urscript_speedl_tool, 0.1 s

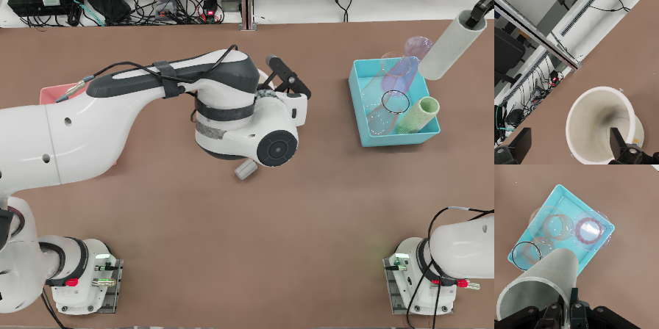R 582 641 641, -3 100 -3, 76 4 65, 6. L 4 677 478, -9 61 79, 70 60 -38, 86. Camera 1057, -2 94 35, 100 2 0

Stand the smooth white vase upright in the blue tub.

speedl(in_tool([0.000, 0.000, 0.000, 0.00, 0.00, 0.00]), a=5) # right
rq_move(255) # right
speedl(in_tool([0.000, 0.000, 0.000, 0.00, 0.00, 0.00]), a=5) # left
rq_move(0) # left
